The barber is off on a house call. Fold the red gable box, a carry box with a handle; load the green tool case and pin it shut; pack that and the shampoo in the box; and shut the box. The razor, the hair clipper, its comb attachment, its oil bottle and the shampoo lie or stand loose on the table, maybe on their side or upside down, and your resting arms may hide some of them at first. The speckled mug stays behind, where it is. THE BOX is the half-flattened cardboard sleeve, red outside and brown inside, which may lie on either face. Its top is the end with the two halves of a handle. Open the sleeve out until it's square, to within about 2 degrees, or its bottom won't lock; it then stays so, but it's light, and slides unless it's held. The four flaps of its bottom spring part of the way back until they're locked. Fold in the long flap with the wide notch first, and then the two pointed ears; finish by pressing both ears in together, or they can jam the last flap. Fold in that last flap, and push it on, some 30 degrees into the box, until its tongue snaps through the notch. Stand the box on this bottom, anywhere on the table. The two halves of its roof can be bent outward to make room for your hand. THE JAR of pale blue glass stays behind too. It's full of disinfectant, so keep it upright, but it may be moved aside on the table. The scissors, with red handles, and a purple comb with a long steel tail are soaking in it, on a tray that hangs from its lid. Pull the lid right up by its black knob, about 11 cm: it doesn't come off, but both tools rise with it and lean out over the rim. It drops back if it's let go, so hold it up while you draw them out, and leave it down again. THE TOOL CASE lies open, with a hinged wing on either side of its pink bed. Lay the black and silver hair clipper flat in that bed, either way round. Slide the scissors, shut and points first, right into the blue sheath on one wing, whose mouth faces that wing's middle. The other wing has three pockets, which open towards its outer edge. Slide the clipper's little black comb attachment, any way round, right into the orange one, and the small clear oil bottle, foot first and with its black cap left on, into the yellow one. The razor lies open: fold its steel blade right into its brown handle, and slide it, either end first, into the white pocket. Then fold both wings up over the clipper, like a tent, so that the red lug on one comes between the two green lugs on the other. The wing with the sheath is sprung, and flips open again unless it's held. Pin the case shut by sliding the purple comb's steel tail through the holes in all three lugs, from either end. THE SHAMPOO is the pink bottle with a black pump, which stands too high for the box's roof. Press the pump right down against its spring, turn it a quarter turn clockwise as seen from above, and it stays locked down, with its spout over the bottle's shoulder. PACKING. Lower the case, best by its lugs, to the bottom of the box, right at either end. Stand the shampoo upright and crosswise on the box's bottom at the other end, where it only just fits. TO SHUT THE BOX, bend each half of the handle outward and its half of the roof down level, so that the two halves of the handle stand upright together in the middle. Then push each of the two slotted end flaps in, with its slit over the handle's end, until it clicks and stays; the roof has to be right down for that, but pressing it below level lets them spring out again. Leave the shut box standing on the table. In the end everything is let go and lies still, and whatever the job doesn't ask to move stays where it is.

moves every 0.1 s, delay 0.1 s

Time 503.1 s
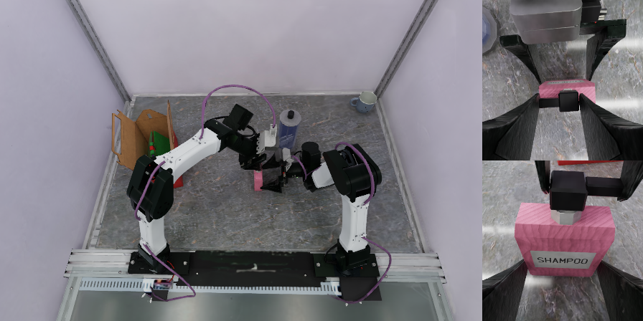C560 R512730360400509498498499600078 L515709362572569496495500400044

L498508496
L498508497
L498508496
L498508496
L498508496
L498508497
L498508497
L498508497
L498508497
L498508496
L498508497
L498508497
L498508497
L498508496
R500500499500499500514 L498507497
R500500499500499500509 L499507497
R499500499500499500507 L499508497
R498502503 L499507499498497503490
